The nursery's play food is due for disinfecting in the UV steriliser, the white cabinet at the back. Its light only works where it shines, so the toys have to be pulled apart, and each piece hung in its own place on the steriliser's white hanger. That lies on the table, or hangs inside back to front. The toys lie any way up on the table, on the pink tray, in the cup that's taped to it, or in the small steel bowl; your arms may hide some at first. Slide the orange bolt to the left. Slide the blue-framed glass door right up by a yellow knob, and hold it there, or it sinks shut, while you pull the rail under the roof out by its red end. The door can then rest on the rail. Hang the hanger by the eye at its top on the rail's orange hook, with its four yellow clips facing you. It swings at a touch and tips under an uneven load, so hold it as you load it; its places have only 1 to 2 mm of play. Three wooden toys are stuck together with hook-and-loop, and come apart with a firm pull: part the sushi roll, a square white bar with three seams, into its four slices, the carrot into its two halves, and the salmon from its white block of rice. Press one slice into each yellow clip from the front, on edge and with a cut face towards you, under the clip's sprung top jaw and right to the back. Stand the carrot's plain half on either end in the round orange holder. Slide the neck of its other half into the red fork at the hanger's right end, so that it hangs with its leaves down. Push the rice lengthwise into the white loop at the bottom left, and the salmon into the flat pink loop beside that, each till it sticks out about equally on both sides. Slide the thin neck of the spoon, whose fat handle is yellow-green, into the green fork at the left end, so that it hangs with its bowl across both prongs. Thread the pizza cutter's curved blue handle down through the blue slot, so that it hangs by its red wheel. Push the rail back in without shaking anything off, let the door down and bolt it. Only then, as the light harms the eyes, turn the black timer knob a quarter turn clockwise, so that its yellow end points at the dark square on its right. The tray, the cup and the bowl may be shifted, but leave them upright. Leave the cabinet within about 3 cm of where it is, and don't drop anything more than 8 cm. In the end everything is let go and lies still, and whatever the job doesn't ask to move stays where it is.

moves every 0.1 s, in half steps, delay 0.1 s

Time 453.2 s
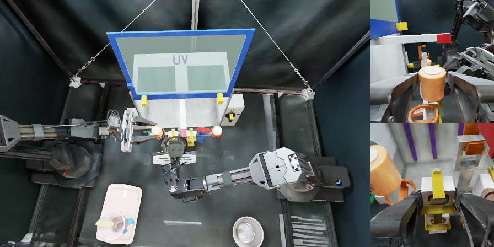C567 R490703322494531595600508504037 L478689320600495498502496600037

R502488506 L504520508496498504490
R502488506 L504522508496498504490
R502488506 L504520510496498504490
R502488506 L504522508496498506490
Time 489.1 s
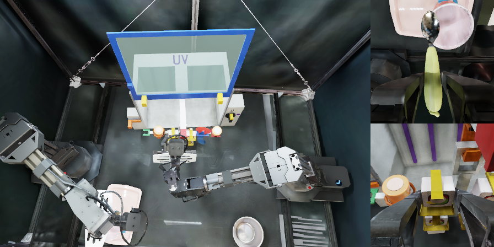C567 R490701323494531595600509503037 L430696252472596505503495600020

L504552550508484462490
L507558554508484462490
L507562556510484461490
L511568558510484461490
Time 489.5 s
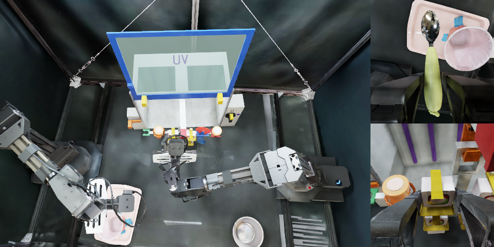C567 R490701323494531595600509503037 L432703261496600507488493599020

L513572559510486461490
L510554542507490474490
L510554542507492478490
L512562549509490476490
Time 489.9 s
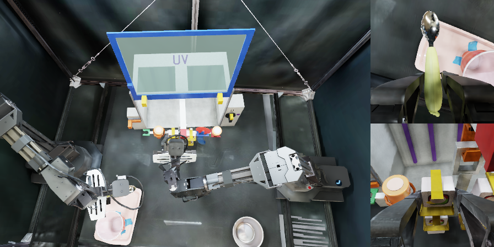C567 R490701323494531595600509503037 L434712269515598510477494597020

L512558545509492478490
L516562547509494478490
L519568553511492475490
L519566553509492478490
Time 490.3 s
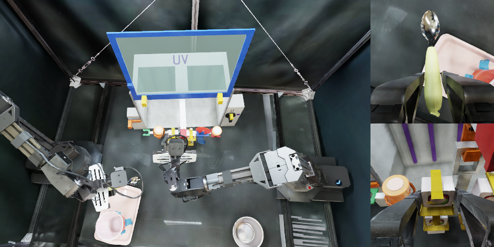C567 R490701323494531595600509503037 L437721277530594514468496595020

L521568555511492477490
L523570557509490478490
L525572559511492477490
L514554541509498488490
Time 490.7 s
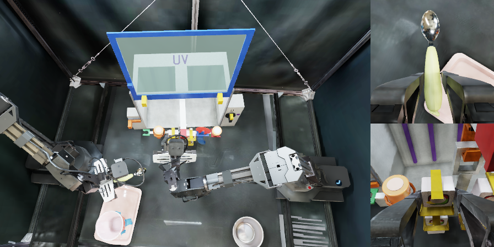C567 R490701323494531595600509503037 L442730286544588519459501591020

L512554541512500489490
L514558543510496490490
L512562545510496490490
L508550536510500494490
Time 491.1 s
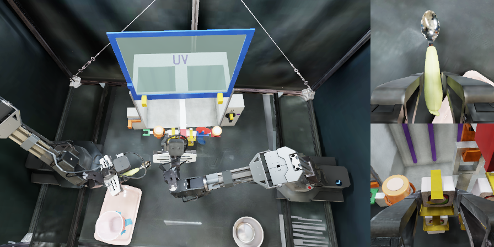C567 R490701323494531595600509503037 L446737292552582523454504589020

L499546526510504500490
L495546520510504502490
L493546518508504504490
L493540516508504504490
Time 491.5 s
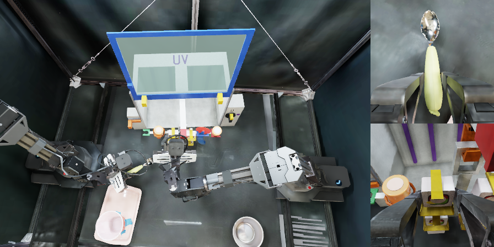C567 R490701323494531595600509503037 L448742294555580525453506588020

L489532517508504506490
L485530515508504508490
L483532511506504508490
L483534511506504508490
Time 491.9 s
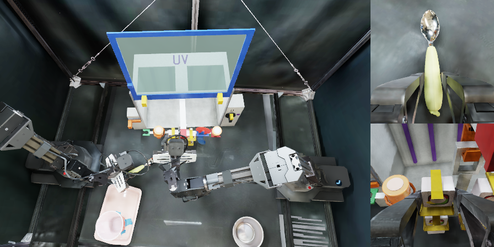C567 R490701323494531595600509503037 L449745295556579525453506588020

L483534511508504510490
L483530511508504510490
L483526511506502508490
L484520509506504508490
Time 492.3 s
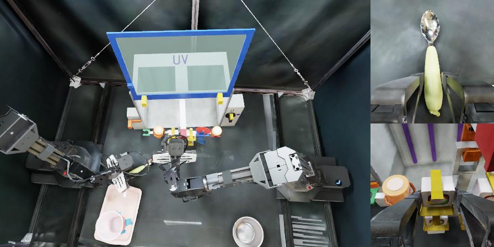C567 R490701323494531595600509503037 L449747295556579525453505588020

L483518511506504508490
L482518509506504508490
L483518511506502508490
L481518513506502510490
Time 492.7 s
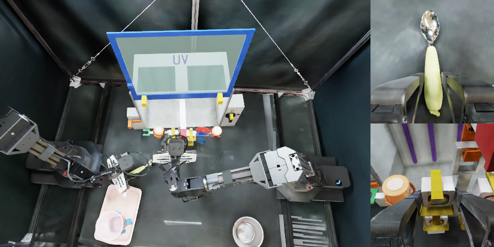C567 R490701323494531595600509503037 L449747295556579525454505588020

L481518513506502508490
L481518511506502508490
L483516511506504508490
L483516511506504508490
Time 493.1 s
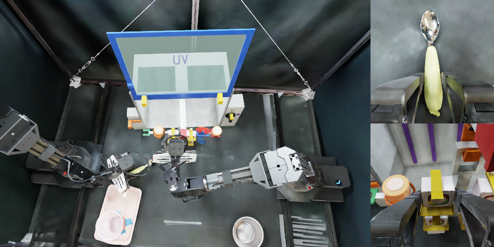C567 R490701323494531595600509503037 L449747295556579525453506588020

L483516511506502508490
L483516511506502508490
L483516511506502508490
L483516513508504508490
L481516511506504508490
L481516511506502508490
L485516511506502508490
L485516511506502508490
L483516513508504508490
L483516511506504508490
L481516511506502508490
L483516511506502508490
L483516511506502508490
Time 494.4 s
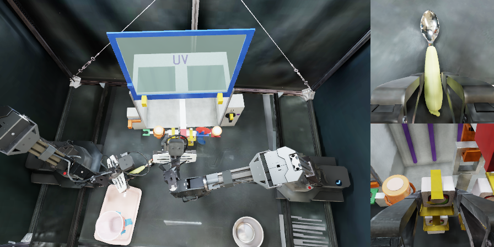C567 R490701323494531595600509503037 L449747295556579525453506588020

L483516513508504508490
L483516511506504508490
L483516511506504508490
L483516511506502508507
L483516511506504508500
L481516513506502510500
L483516511506502510500
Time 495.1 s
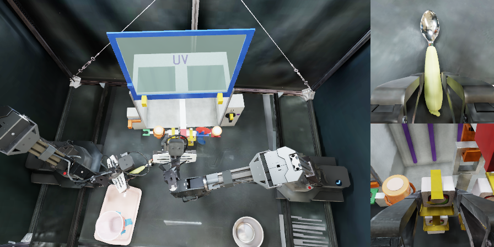C567 R490701323494531595600509503037 L449748295556579525454505588021

L479520511501502520500
L478520509497502530500
L478522507490498539500
L474524503486496543500
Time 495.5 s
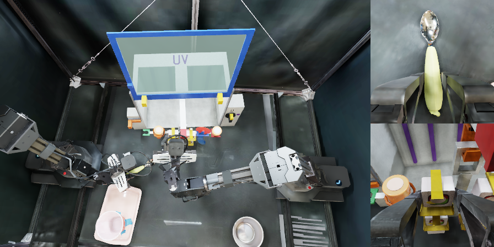C567 R490701323494531595600509503037 L448748296547586522456501590021

L470526503482492545500
L468528500480490545500
L468528496480490547500
L468528494482492547500
